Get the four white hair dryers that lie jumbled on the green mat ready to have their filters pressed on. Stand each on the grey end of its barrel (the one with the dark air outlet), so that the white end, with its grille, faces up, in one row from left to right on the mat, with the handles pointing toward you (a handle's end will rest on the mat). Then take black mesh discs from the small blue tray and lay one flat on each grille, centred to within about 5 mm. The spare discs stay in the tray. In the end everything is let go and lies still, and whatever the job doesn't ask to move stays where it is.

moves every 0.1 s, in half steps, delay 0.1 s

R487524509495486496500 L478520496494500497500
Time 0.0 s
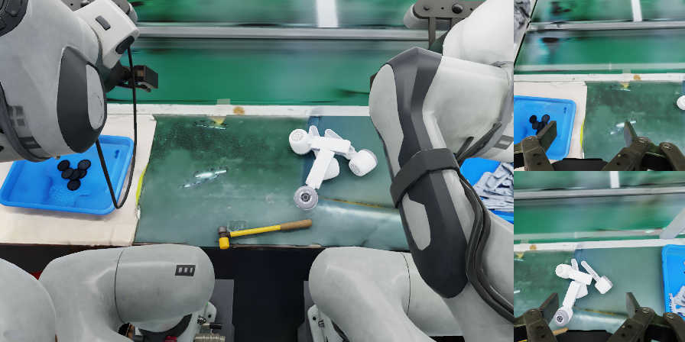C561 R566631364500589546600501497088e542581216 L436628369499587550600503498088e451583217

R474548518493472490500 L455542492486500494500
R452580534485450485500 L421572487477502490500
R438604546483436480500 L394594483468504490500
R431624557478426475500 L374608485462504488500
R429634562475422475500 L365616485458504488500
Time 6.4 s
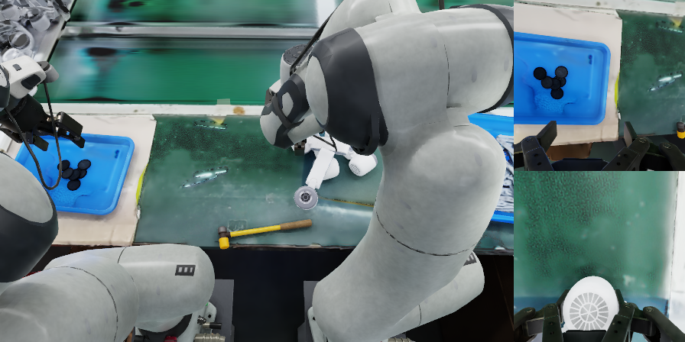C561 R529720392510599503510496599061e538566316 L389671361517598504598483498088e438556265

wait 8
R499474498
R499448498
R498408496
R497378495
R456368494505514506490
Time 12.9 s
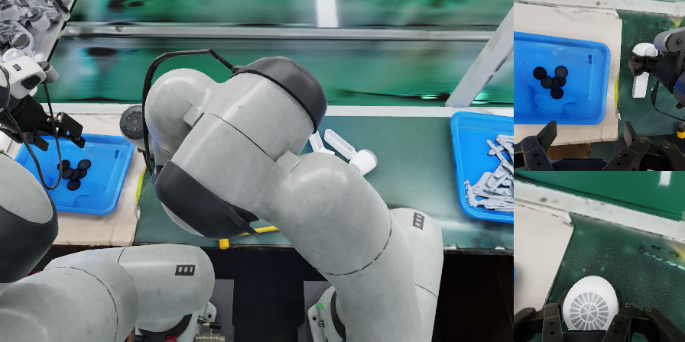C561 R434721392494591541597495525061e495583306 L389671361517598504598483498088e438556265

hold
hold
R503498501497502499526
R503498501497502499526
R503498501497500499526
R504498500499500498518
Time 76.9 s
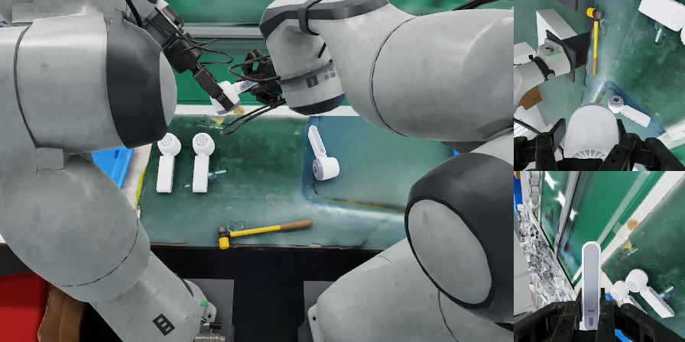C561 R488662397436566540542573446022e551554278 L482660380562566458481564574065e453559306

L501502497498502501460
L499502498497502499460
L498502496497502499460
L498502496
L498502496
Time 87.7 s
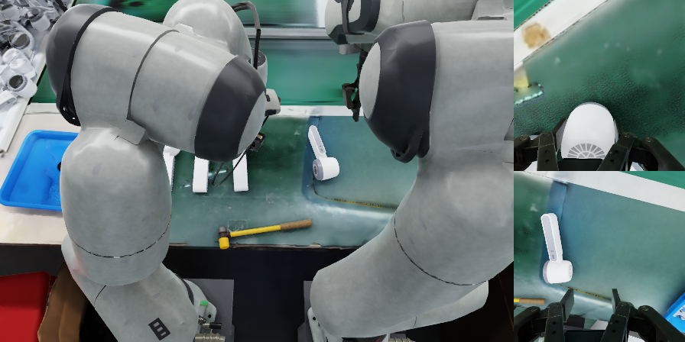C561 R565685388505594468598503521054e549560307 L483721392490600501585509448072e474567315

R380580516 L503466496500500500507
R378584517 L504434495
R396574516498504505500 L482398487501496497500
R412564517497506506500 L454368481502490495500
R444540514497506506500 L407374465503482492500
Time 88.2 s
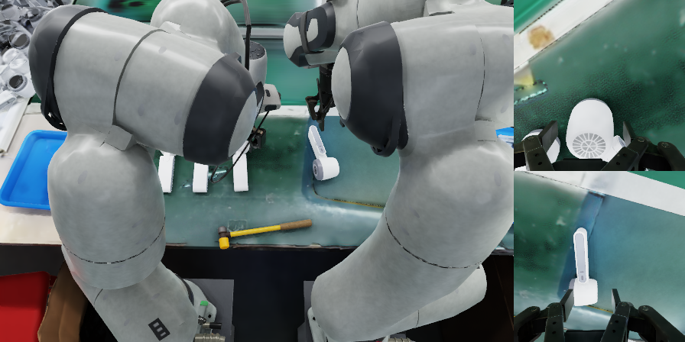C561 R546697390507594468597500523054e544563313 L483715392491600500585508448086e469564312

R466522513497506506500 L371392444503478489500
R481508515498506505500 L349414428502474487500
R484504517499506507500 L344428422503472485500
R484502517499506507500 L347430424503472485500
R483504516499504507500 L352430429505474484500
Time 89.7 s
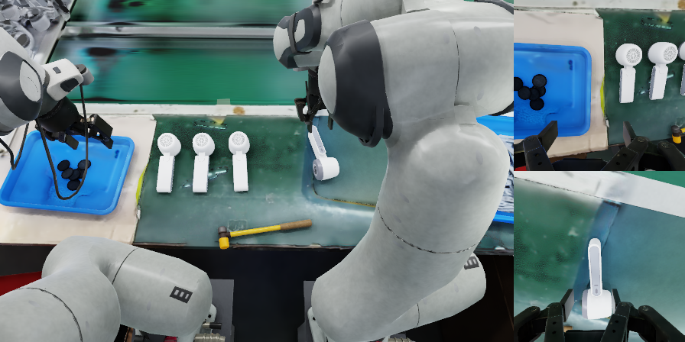C561 R540702392504594467598503521054e542566318 L400675364518598503598483493086e427560259

R501496497 L433472484498492501500
R501496497 L465482494
R499496498 L484490499
R498496496 L492494502
R498496496 L492496502
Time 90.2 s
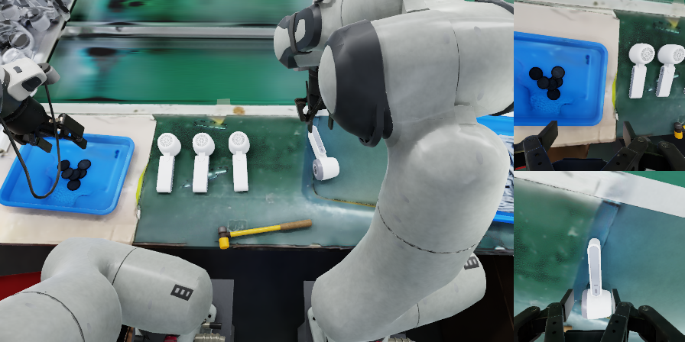C561 R540702392504594467598503521054e542566318 L390672361520598504598481498086e426561256

R498496496 L492496502
R498498496 L492496502
L492496502
L495496503
R500502496 L496498502
R500502496
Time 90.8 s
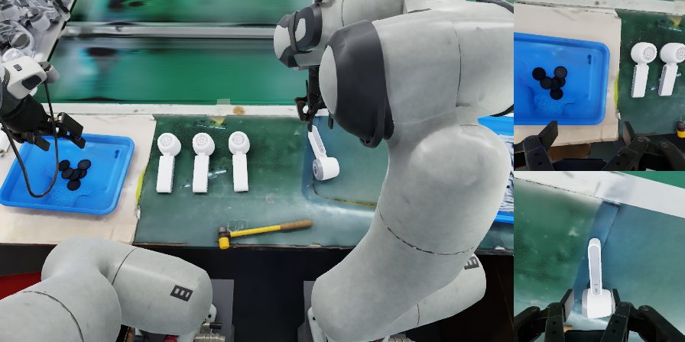C561 R540701392504594467598503521054e542566317 L389671362518598503598482497086e426561257

R500502496
hold
hold
hold
hold
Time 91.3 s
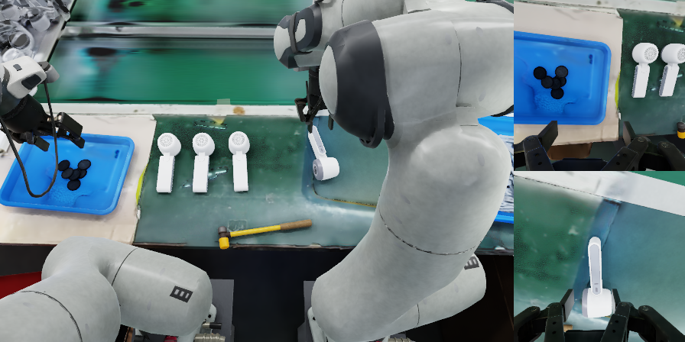C561 R540701391504594466598503521054e542566317 L389671362517598503598483498086e425561257

hold
hold
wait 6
R500520496
R501540488
R503562480
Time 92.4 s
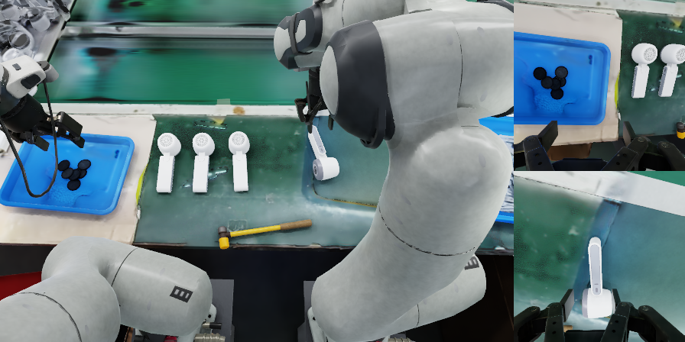C561 R540702391504594467598503521054e542566317 L389671362518598504598482498086e425561256

R503580476
R504586478498500501500
R503586480
R504574486
R503562489
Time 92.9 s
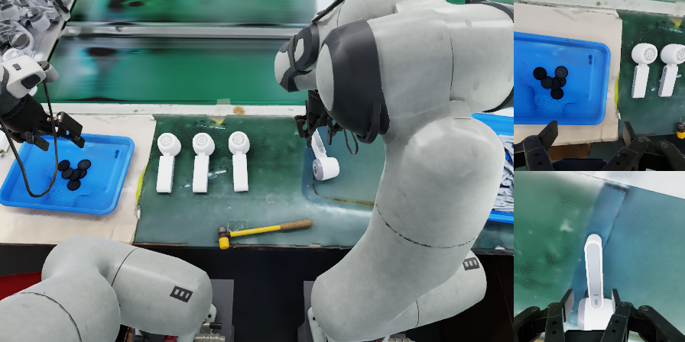C561 R541714386503595468598503520054e541567320 L389671362518598504598482498086e425561256

R501542497
R501526502
R498514505
R499510507
R499510507
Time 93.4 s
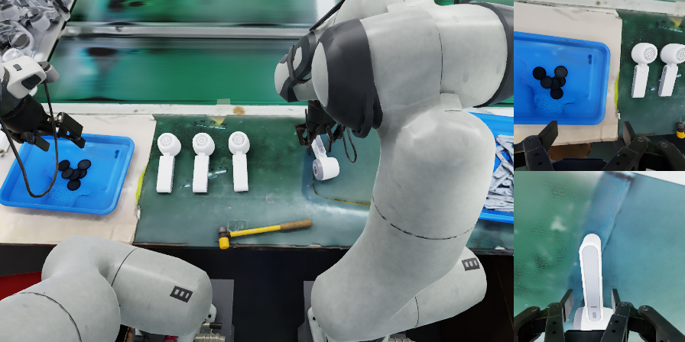C561 R541719384503595467598503520054e541569323 L389671361518598503598482498086e425561256

R501510506
R501510506
R501508506
R499504507
R499502507
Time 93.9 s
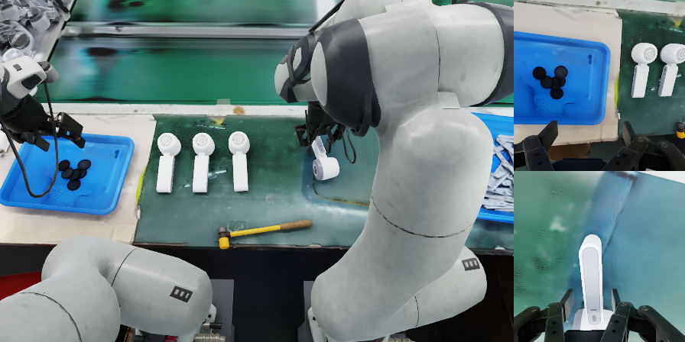C561 R541720385503594467598504521054e541570324 L389671361518598503598482498086e425561256

R500498504
hold
hold
R501498497
R500498496
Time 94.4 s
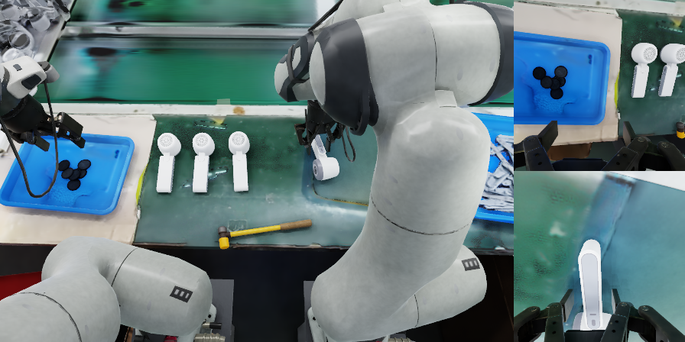C561 R541721386503594467598504521054e540570324 L389671361518598503598482498086e425561256

R500498496
R500498496
R500498496
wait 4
R500498500501500502460
R500498500501500502460
R500498500501500502460
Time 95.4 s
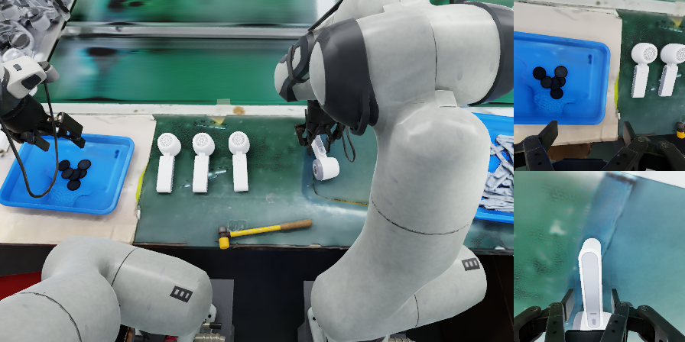C561 R541721385503594467598504521043e540570324 L389671361518598503598482498086e425561256

R502498499500500500465
R502498499500500500478
R502498499500500500478
R502498499500500500478
hold
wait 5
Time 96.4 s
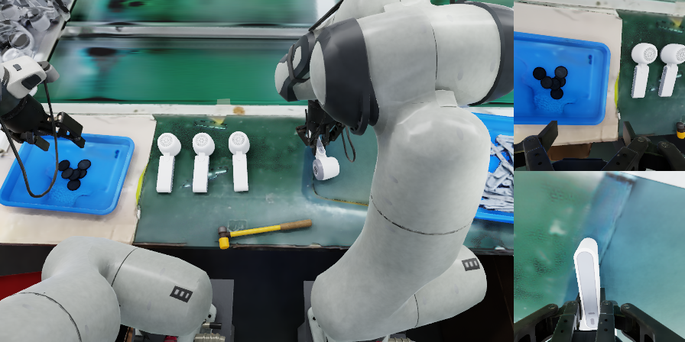C561 R541721385503594467598504521022e541570324 L389671362518598504598482498086e425561256

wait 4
R497474499
R497450499
R494428497490514498490
R490416494480528497490
R486426491465548494490
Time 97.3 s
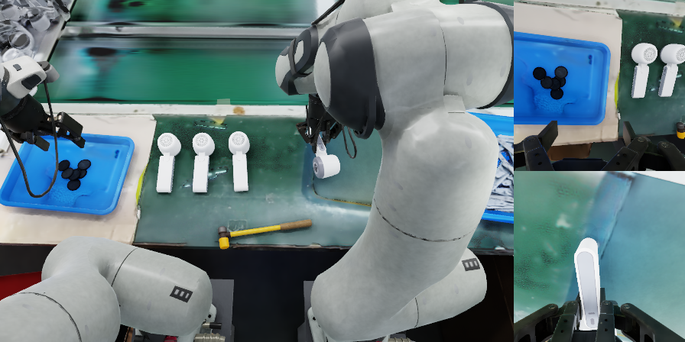C561 R540714384501593463598506518022e541569322 L389671362518598504598482498086e425561256

R481444494455560492490
R480464497448568491490
R480480501444572489490
R482492505442574488490 L532496506500498500500
R482496505441574486490 L566490510502496499500
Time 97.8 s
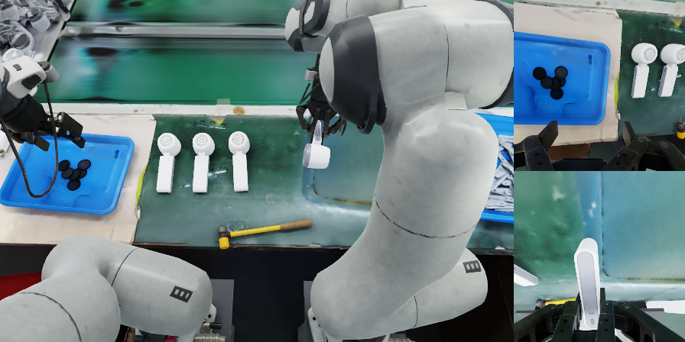C561 R535699378484579440598504479022e543570324 L390671362518598504598482498086e425561256

R482496505438572485490 L612484520501494497500
R481490503438572485490 L643480522501494497500
R481486503438572485490 L666476523502492495500
R482484500438572485490 L679474526501492493500
R484482499438572485490 L687474528501490488500
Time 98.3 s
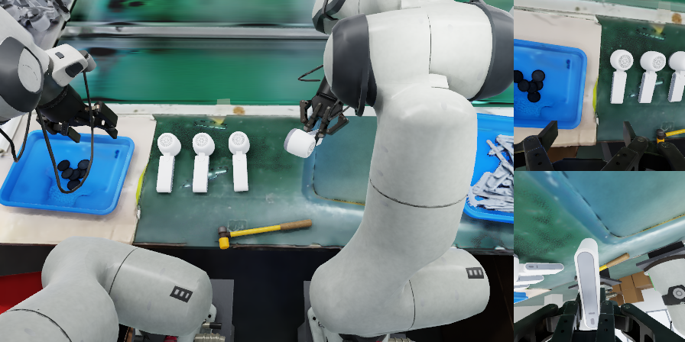C561 R530693375455554429577484439022e547579335 L411668366516599504599484502086e427562252

R483482498436572486490 L690476531501490488500
R481482494436572486490 L691478533498490488500
R480482488434572487490 L693478532498490488500
R478482480434572487490 L690480531496492488500
R476480476434572487490 L690480531496492488500
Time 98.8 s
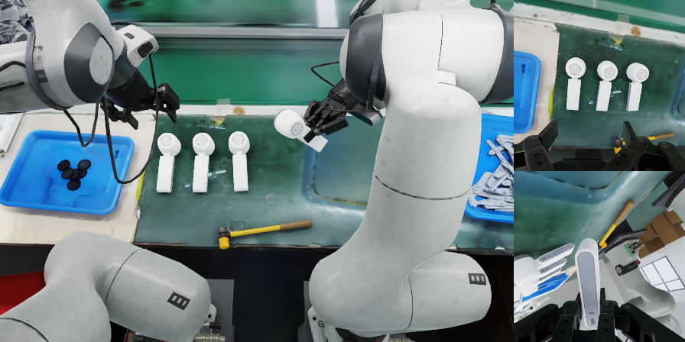C561 R525686375425530441543454422022e553581336 L445662372518598507598482508086e427562251

R474474473434572487490 L689484532494492489500
R473466471434574487490 L687486537493490490500e545464585
R473464471434574487490 L687490542492490493500e562458601
R473464469434576487490 L686492549488490495500
R474468468437572488490 L682498553488492495500
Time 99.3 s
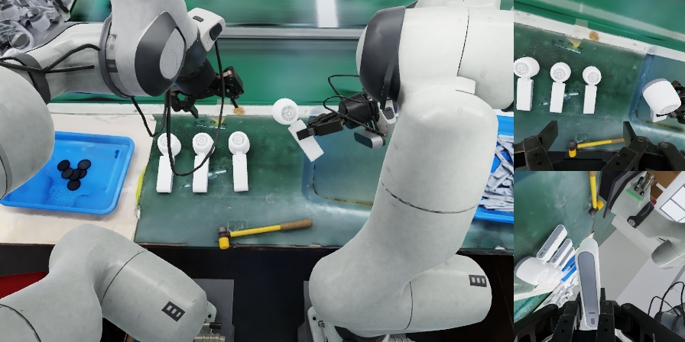C561 R521679374406515471508425434022e556574329 L479655375522597511596476513086e429560257

R476472467439568487490 L680500554486492496500
R480476470449556489490 L656506551486494496500
R482480474454548490490 L635510546486494496500
R485490481467532493490 L592516537489496497500
R490500485478520493490 L558520528489498497500
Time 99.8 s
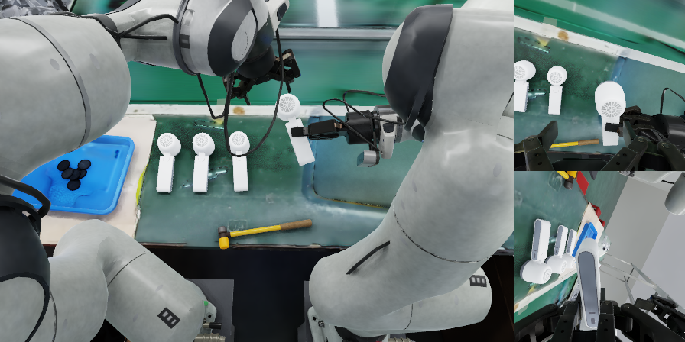C561 R517673371401514502486409460022e557563312 L505651380523597511595475518086e437556269

R494508492484510495490 L535520520489498497500
R498516496486506494490 L528520515490500494500
R499520498487504493490 L526518511490500494500
R499520498487504493490 L524520512491500496500
R497514499491504496490 L520520512492502497500
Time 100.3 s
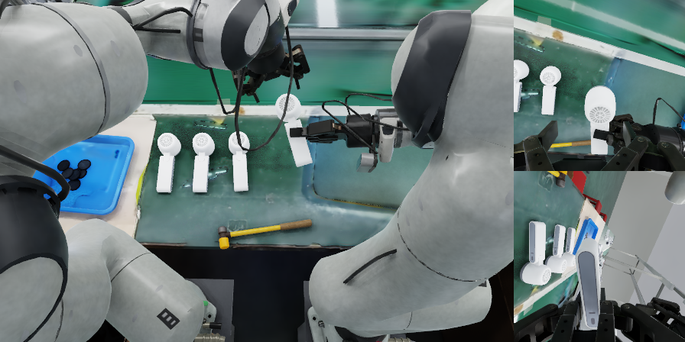C561 R517672370401516506483408465022e557560306 L509651382524597510595475520086e440555273

R496508497495502498490 L515522510493502499500
L510520506494504501500
L504516503
L500506500
L496498497
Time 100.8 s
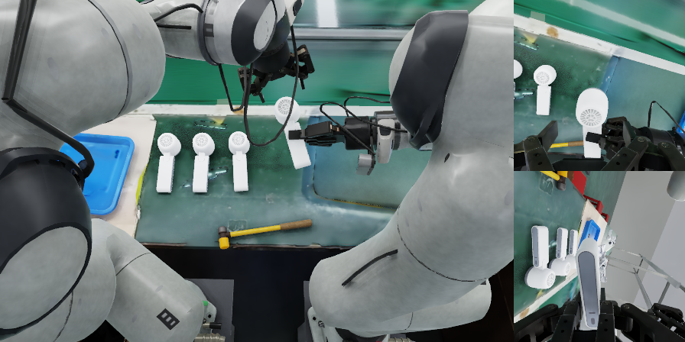C561 R516674369402517507481407469022e557560307 L512654384524597507595475520086e443554277

L495494494
L495494491
L497494490
L497494490
L497494490
L496494493
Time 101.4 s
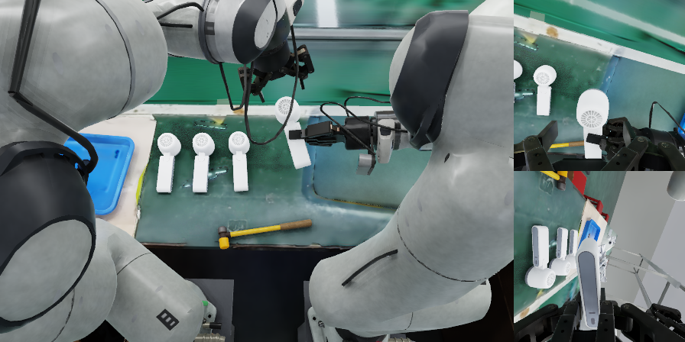C561 R516674369402517507481407469022e557560306 L512654384524597507595475519086e444554278

L496494493
L497496495
L497498495
L497502495
L498504496
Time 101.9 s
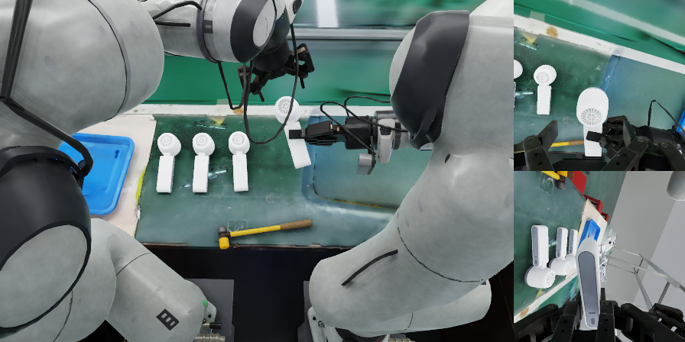C561 R516674369402517507481407469022e557560306 L512653383524597507595475519086e443554277

L498506496
L499504498
hold
hold
hold
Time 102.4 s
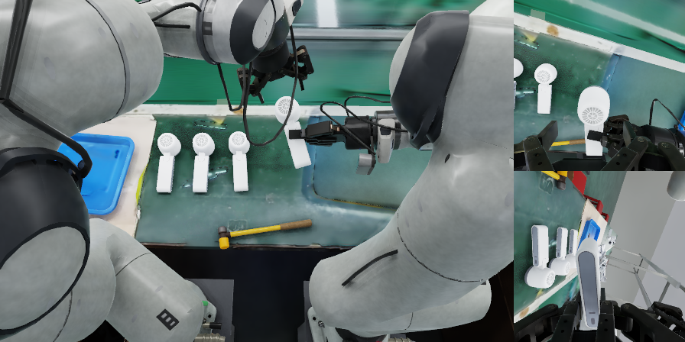C561 R516674369402517507481407469022e557560306 L511653383524597506595475519086e443555277

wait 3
L505526506
L511550508501502502500
L516574509
L523590513
L525590518
L525584521
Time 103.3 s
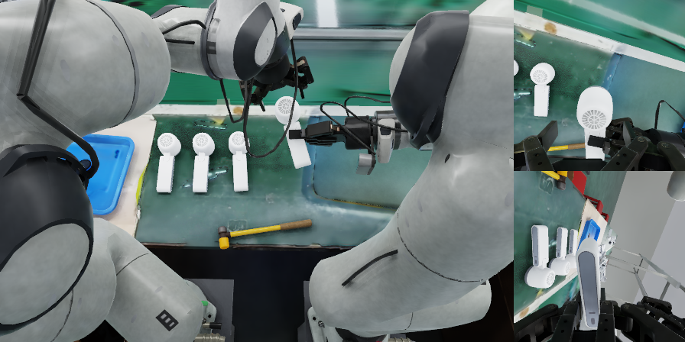C561 R516674369402517507481407469022e557560306 L512661382525597508595474519086e444554278

L520560521
L516538521
L512522519
L511512517
L511510517
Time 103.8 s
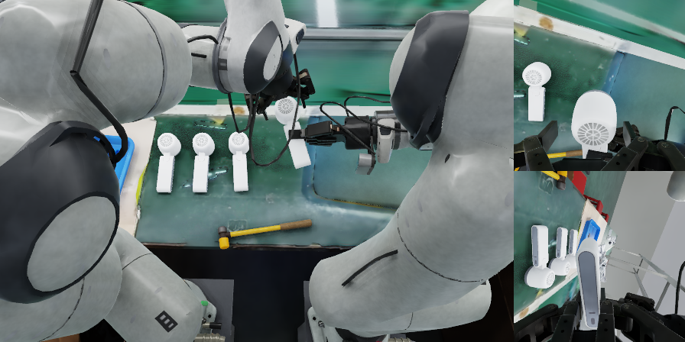C561 R516674369402517507481407468022e557560306 L514669382524597507595475519086e447554283

L511510517
L509510518
L508510516
L507508512
L504504507
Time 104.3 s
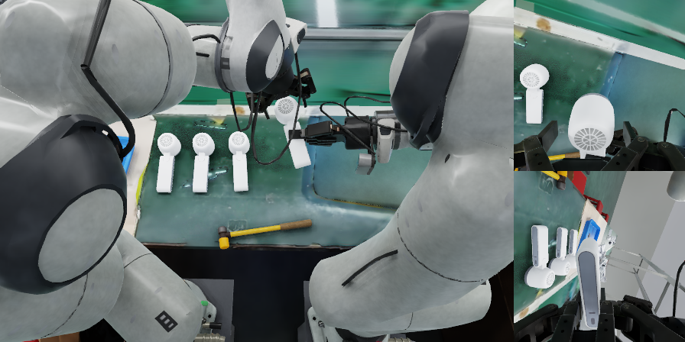C561 R516674369402517507481407468022e557560306 L515669384524597507595475518086e449554284

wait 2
L500496496
L499496494
L499496494
L499496494
L497496495
L497496495
L497496495
L497496495
L497496495500500500460
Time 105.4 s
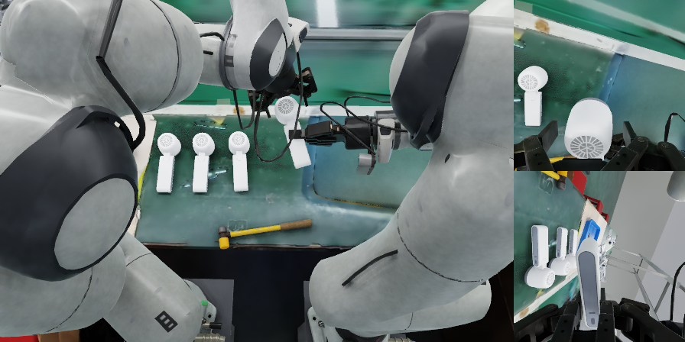C561 R516674369402517507481407469022e557560306 L515670385523597506595476518086e450555286

L497496495500500500460
L497496495500500500460
L497498495500500500460
L497498495500500500460
L497498495500500500460
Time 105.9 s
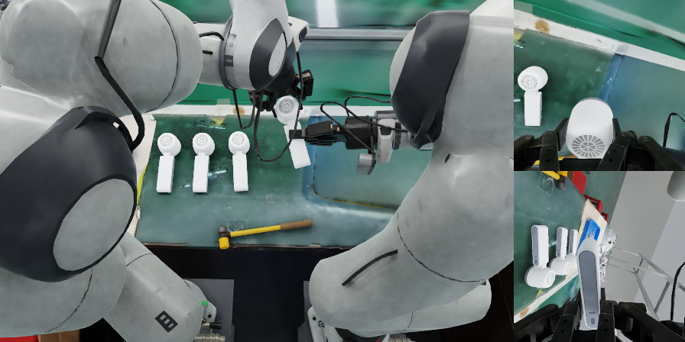C561 R516674369402517507481407468022e557560306 L515670385524597507595476518059e450555286

L497500495500500500460
L497500495
L497498495
L498498496
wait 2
R502500504
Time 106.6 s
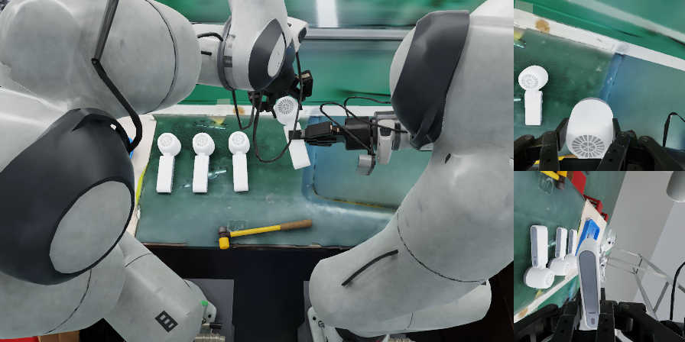C561 R516674369402517507482407468022e557560306 L515670385524597507595475518059e450554285

R502502504
R504502503
R504502503
R504502503
R504502503
R504502503
R504502503
R504502503
R504502503
R504502503
R502502504
R504502503499500498532
R504502503499500498532
R502502504499500498532
R501498502498500501521
R498498496498500501509 L497500508
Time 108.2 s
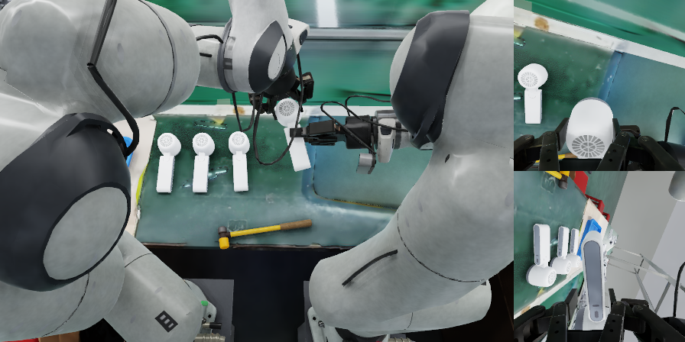C561 R517674370402518507481407468049e557560306 L516670383524597506595475517059e449554285

R496500493 L498502513
R496500493 L498504513
R496500493 L498504513
R496500493 L498504513
R496500493 L498504513
R496500493 L499504512
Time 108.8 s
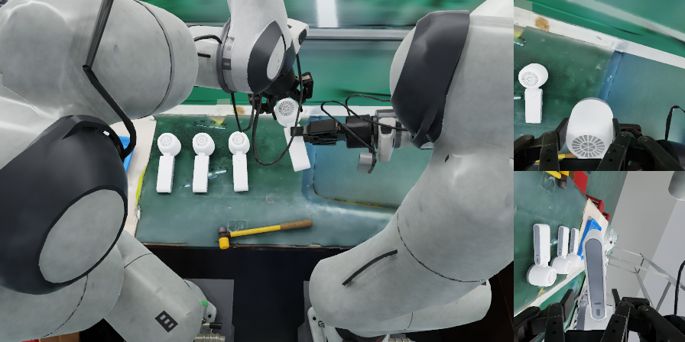C561 R517674370402518507481407468054e557560306 L515669383524597507595475518059e449554284

R497498495 L501504511
R498498496 L503504510
L504504507
R529492496 L503504505
R561486495 L502504504
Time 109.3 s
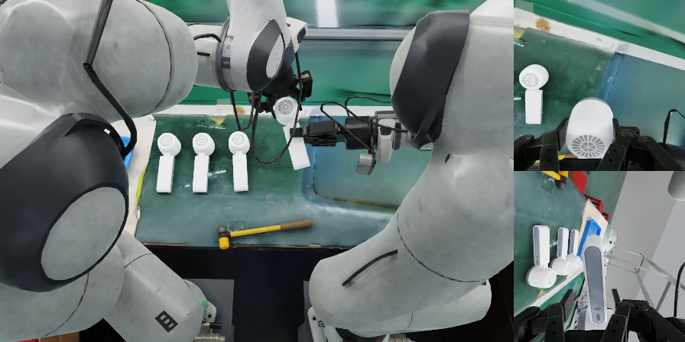C561 R517674369402518507481407469054e557560306 L515669384524597507595475518059e449554285

R600482493517482498500 L502504504
R629478496533468494500
R624484505555444489500 L496522502500504504490
R608500511571428485500 L493542504497508508490
R586514513579414483500 L487574509495512512490
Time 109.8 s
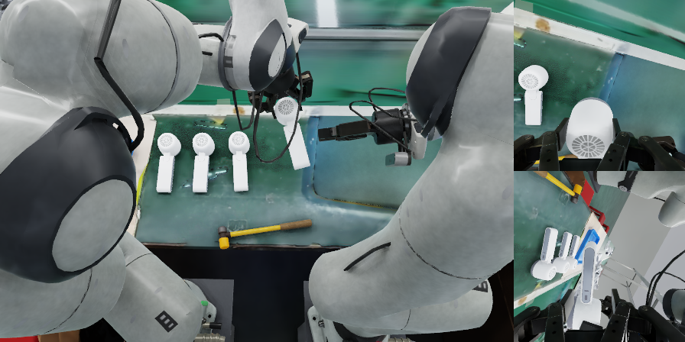C561 R533668366402521496484415450054e560561307 L515671385523597506595476518059e451555287

R574520515582408484500 L483600516493518517490
R571520515582404484500 L477628526493522522490
R575516515582406484500 L475648534492526524490
R577510514585406485500 L476650535492526523490
R578506515585408485500 L476644535492526523490
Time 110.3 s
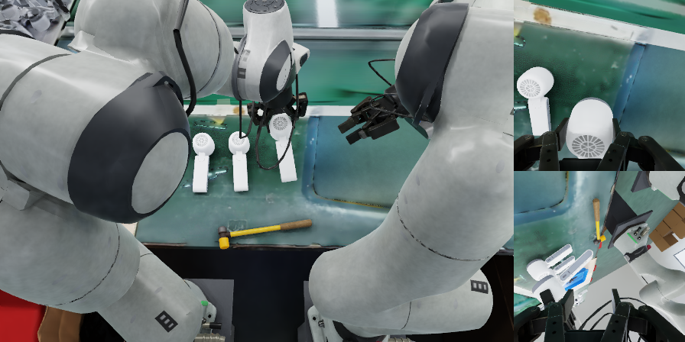C561 R547669366419544461517454413054e560563312 L512691385512599498599488511059e460558299

R576502516588408483500 L479620534494524519490
R574496515588410483500 L483596532497520515490
R570490513590410482500 L490554523498516510490
R567488508589410485500 L493522517502512504490
R563490499589408485500 L495498512503508501490
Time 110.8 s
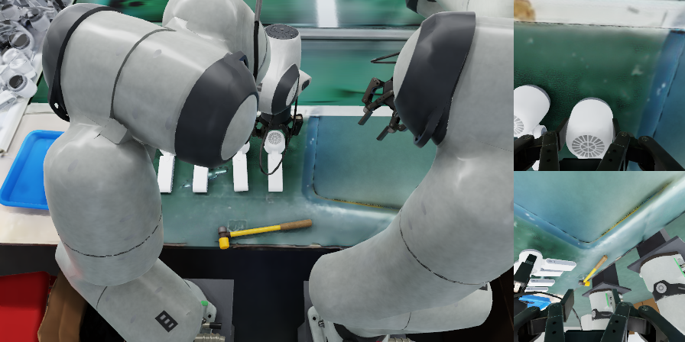C561 R563671369451575456564497424054e557560303 L509712389500600491600500502059e473566314

R561492495589408485500 L494488505504508498490
R554492492586412487500 L495486503504506498490
R548492493581416487500 L491488500502506499490
R538492491569428489500 L493488499
R534492491558440490500 L495488498
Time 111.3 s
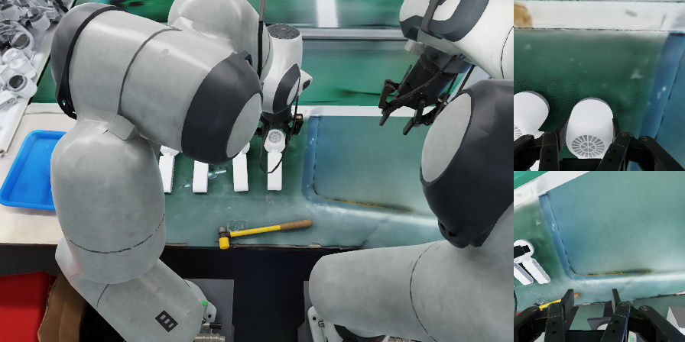C561 R576670371477596484595518473054e556555278 L509713391500600491600500500059e473567316

R520494492537460494500 L496490497
R512496496520476496500 L497490495
R506498499510486497500 L498494492
R509500504504490495500 L497498490
R510500506504490495500 L497500490
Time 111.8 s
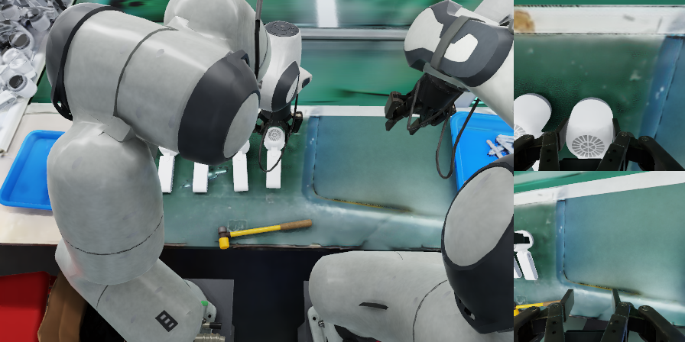C561 R578669369480598499598520495054e556555264 L508711391500600492600500499059e473566315

R510500506504492495500 L498502492
R506500503503494496500 L500502496
R505500502
hold
hold
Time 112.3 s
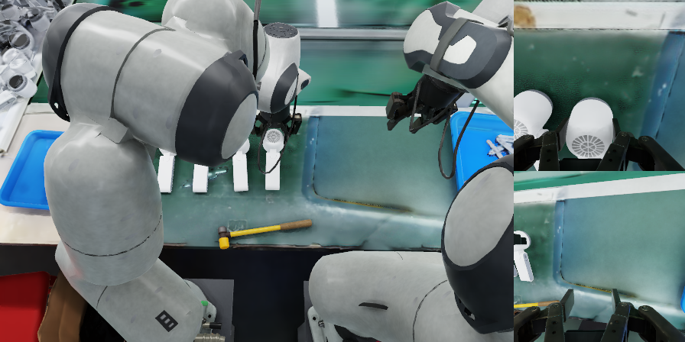C561 R579669370482598500598518498054e556555264 L508711390500600492600500499059e472566315

hold
L501508502504500500490
L501516502506500499490
L503520501509500500490
L502522499506500499490
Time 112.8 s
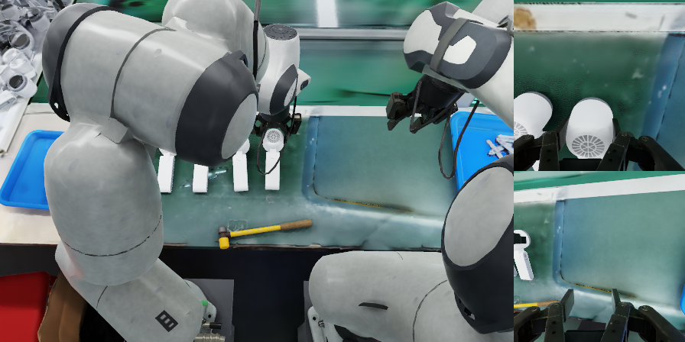C561 R579669370482598500598518499054e556555264 L508712391500600494600500499059e472566315

L504524498507500501490
L506526499507500501490
L508526498507500501490
L509522500
L509518500
